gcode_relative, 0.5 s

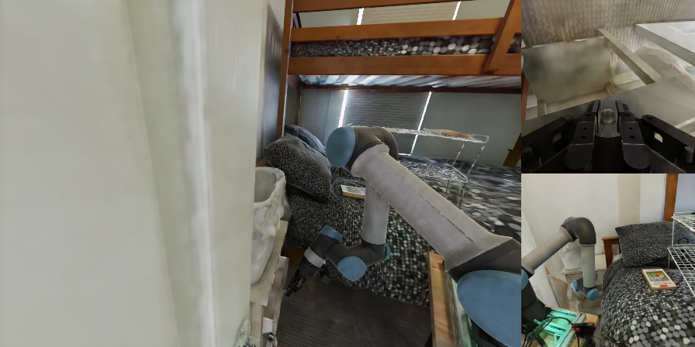R 511 32 -243, 28 49 -82, -38 84 38, 17. Camera 260 558 456, 59 -73 -34, -77 -63 4

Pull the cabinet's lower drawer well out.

G91 G1 X-18.0 Y-7.7 Z0.0 A-0.5 B0.2 C0.6 S5.2
